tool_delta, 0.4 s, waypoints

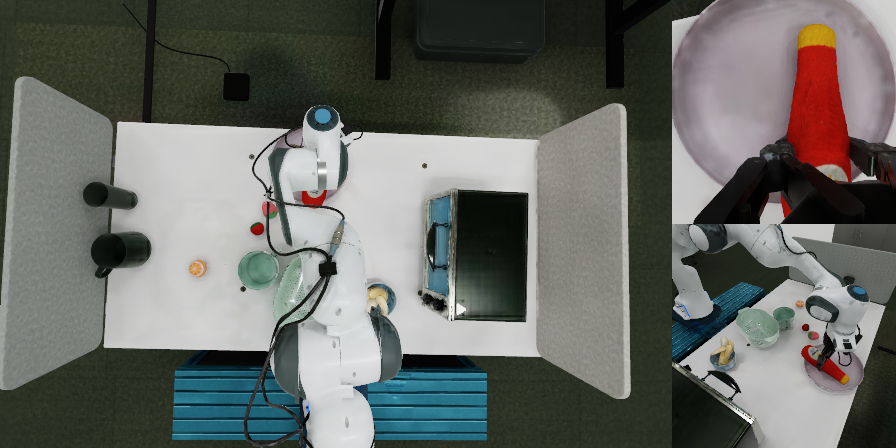R -24 1031 204, -2 99 -10, 98 0 -20, 53. Camera 1065, 3 100 4, 100 -3 0

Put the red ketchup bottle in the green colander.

R477502440500500501459
